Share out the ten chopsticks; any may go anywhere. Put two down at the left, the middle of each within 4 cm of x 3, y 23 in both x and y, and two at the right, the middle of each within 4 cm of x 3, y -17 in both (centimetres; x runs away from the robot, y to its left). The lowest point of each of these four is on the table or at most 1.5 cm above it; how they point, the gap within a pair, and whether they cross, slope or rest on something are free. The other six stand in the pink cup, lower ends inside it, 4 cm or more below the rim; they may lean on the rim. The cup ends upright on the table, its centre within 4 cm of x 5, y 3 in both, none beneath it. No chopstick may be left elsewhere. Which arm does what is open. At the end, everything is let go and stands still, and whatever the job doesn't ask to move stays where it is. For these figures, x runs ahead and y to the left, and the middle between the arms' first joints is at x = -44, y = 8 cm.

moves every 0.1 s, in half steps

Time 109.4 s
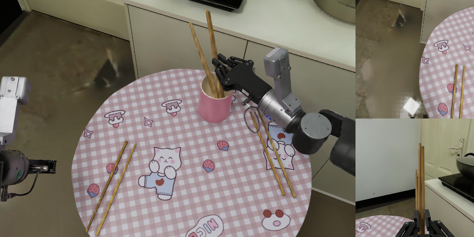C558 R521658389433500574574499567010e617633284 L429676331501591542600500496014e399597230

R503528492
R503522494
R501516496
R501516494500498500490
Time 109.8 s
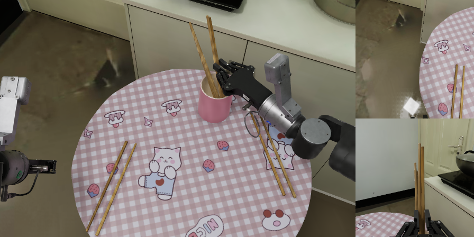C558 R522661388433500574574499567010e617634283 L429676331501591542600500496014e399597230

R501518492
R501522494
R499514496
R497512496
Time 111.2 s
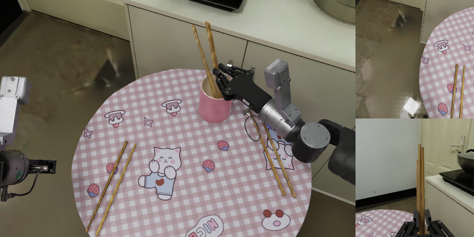C558 R522664387432500573573499568016e617635282 L429676331501591542600500496014e399597230

R511496489500500500510
R523492479498502500500
R530492472487502488500
R528492469476500479500
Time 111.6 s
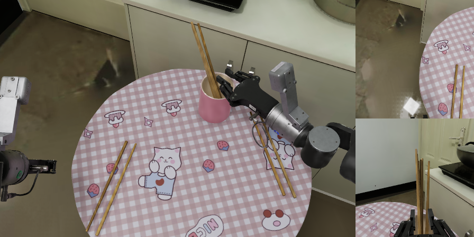C558 R526665382433510573574500568021e623631280 L429676331501591542600500496014e399597230

R515480476477500477500
R502478482477500475500
R481478490477498477500
R472478498477498477500
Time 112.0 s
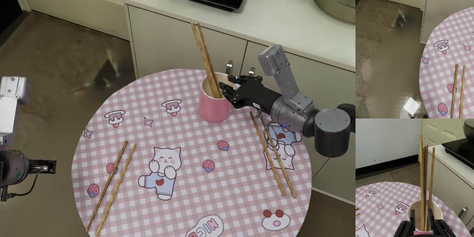C558 R526666378437538568574500568021e626624281 L429676331501591542600500496014e399597230

R464478501477500477500
R460476501479500477500e461500539
R462484501478498479500e452502542
R468494502476500479500
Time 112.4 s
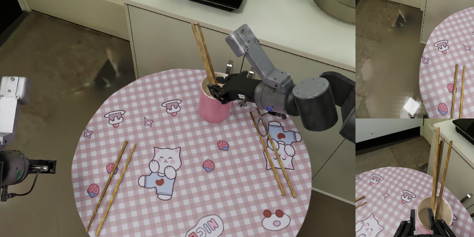C558 R520666377446561558573500568021e619623289 L429676331501591542600500496014e399597230

R481508506477500477500
R485512506478500479500
R495508509488500486500
R493506507491500491500
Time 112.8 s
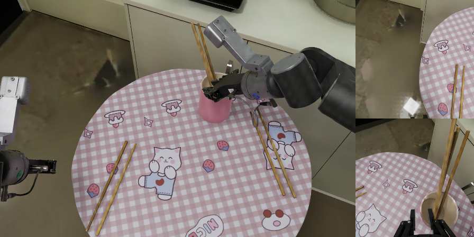C558 R518669377455575548573499568021e610621296 L429676331501591542600500496014e399597230

R497514506489500489500
R496512503489500491500
R498508504491502491500
R497502506495502495500e488476515
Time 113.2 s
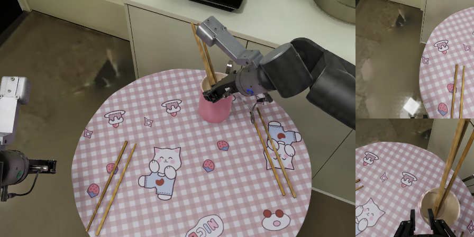C558 R518672377461582543573499568021e606621299 L429676331501591542600500496014e399597230

R495504505495500495500e488470517
R505506509495500491500
R499508506493500491500
R496504503495500495500
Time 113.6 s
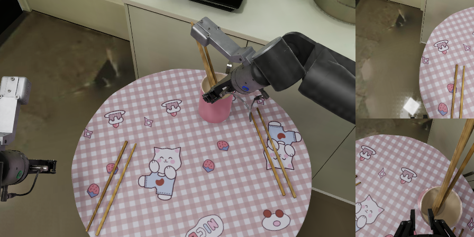C558 R518675377466586538573499568021e603616302 L429676331501591542600500496014e399597230

R496496503e497480508
R499496504e503482504
R505494509
R501494506
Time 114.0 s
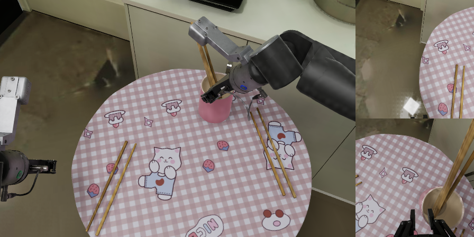C558 R517675377466587537573500568021e602614302 L429676331501591542600500496014e399597230

R501496504
hold
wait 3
R498512504
R495524505
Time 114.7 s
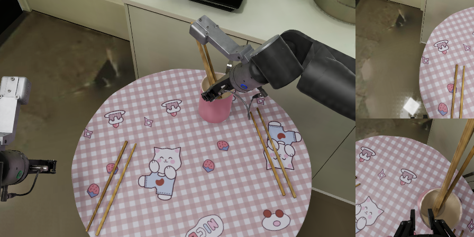C558 R517676378466586538573499568021e602614303 L429676331501591542600500496014e399597230

R494522501
R494520499
R494518501e498488504
R494520499e497486506
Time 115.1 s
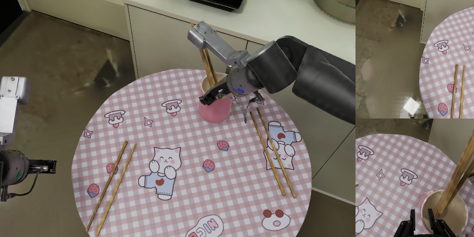C558 R517680378466586537573500568021e601614303 L429676331501591542600500496014e399597230

R498514504
R496512503
R496516501
R494514499
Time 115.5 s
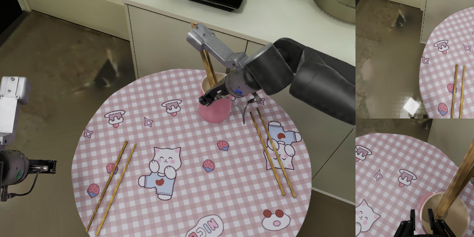C558 R516682379466586538573499568021e600614304 L429676331501591542600500496014e399597230

R496510498
R496506498
R498504498
R498504498
R498502498
R498502498
R498502498
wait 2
R500500498500500500478
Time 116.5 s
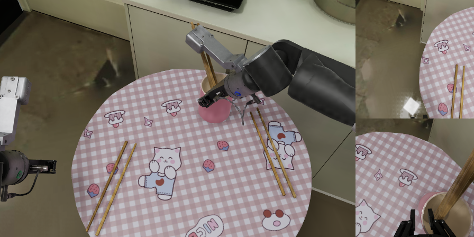C558 R516683379466586537573499568016e599614304 L429676331501591542600500496014e399597230

R500500498500500500478
R500500498502500500489
R502500498502500502495
R502500498500500502495
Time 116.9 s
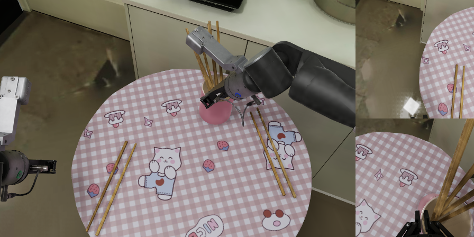C558 R516683379465586538573499568005e600614303 L429676331501591542600500496014e399597230

R502500498500500500495e502486502
R500492500e499482504
R500484502
R496474499
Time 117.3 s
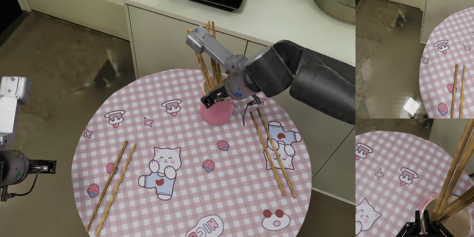C558 R516682378466586537573499568005e600612304 L429676331501591542600500496014e399597230

R493468495
R494476497
R498488502
R501494504
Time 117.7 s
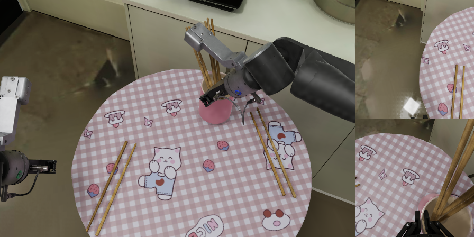C558 R515679377466586537573499568005e600611304 L429676331501591542600500496014e399597230

R499494504
R500496502
hold
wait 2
R494492485
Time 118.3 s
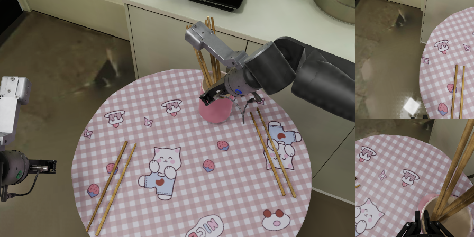C558 R515678377466586538573499568005e601611304 L429676331501591542600500496014e399597230

R488484470
R476488449
R472498436
R469506430
